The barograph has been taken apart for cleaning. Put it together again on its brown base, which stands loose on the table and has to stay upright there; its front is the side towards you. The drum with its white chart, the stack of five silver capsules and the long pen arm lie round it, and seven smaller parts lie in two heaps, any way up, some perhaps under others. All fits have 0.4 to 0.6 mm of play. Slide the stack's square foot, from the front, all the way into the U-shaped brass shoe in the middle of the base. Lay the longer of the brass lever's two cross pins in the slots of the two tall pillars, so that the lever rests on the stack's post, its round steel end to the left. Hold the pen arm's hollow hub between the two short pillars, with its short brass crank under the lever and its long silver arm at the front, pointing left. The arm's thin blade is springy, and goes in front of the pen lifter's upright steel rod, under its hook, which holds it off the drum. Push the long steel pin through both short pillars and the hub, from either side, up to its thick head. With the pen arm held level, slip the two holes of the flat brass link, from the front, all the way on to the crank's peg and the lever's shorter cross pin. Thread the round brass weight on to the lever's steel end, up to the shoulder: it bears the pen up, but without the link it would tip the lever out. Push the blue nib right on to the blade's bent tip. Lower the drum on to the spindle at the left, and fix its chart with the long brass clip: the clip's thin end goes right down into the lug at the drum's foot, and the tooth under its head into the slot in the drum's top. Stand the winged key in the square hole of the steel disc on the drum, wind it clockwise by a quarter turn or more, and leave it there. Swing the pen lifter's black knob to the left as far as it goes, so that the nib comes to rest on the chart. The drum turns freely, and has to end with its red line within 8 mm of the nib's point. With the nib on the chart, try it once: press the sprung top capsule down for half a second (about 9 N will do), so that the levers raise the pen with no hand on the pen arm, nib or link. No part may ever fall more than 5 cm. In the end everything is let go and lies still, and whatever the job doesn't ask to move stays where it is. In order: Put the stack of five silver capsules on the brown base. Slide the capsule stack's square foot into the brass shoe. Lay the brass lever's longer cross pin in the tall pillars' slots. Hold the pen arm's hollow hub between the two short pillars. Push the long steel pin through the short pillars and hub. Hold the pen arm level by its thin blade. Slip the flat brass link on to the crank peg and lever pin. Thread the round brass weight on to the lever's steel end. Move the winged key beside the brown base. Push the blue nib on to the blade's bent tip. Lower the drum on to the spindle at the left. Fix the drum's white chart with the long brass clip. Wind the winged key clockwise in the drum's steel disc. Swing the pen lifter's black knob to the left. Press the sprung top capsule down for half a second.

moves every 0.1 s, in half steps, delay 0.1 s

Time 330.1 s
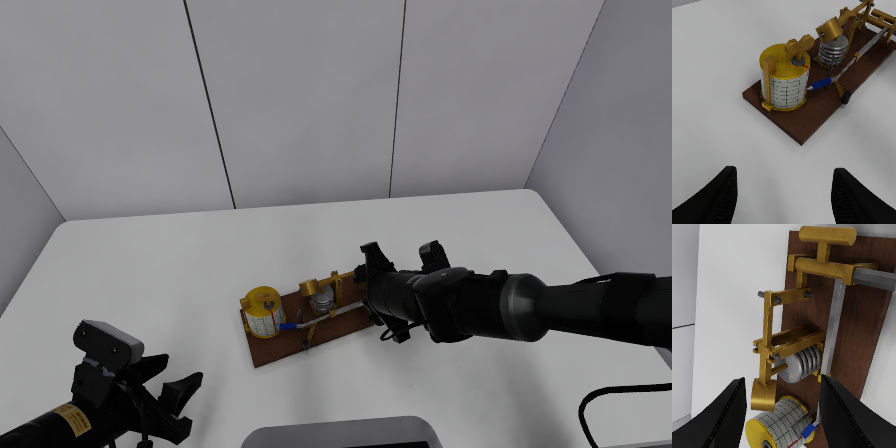C543 R508626346467570564532572438039 L446623310536559572589501455052

R496492500
R496492500
R496492500
R496492500
R496494500
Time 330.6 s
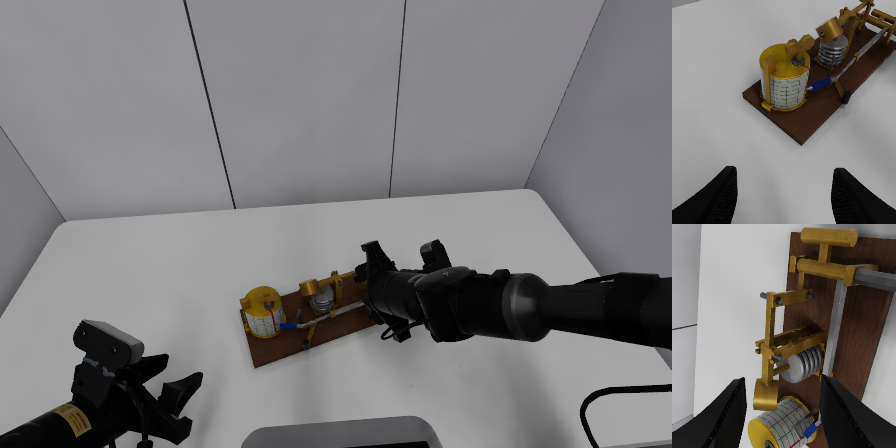C543 R508625347467569564531572438039 L446623310536559572589501455052

R496496500
hold
hold
hold
